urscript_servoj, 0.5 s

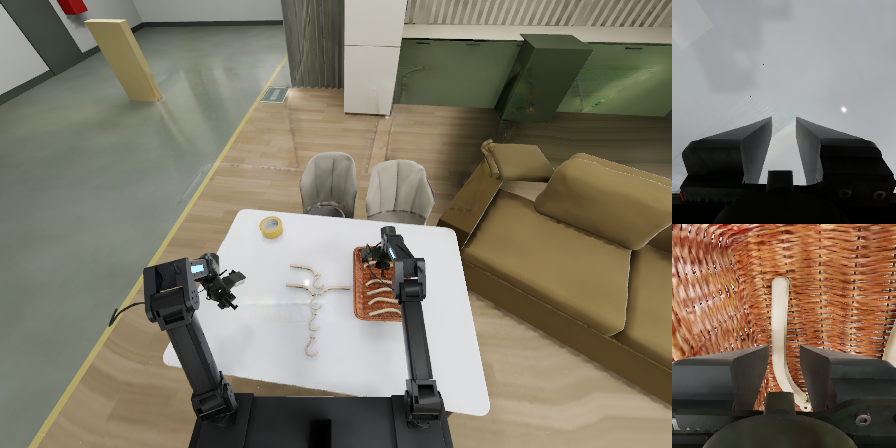R joints 0 168 134 -41 -5 -80, 575 -230 27, 25 9 -96, -96 16 -24, 26. L joints 19 122 71 -38 0 58, 335 374 119, -2 0 -100, 62 78 -1, 21. Camera -90 -53 1052, 66 2 -75, 1 -100 -1
servoj([0.0039, 2.9239, 2.3443, -0.7210, -0.0826, -1.4024]) # right
rq_move(177) # right
servoj([0.3356, 2.1302, 1.2312, -0.6715, -0.0045, 1.0049]) # left
rq_move(193) # left

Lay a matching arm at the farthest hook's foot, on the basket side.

servoj([0.0045, 2.9330, 2.3564, -0.7207, -0.0828, -1.4017]) # right
rq_move(191) # left
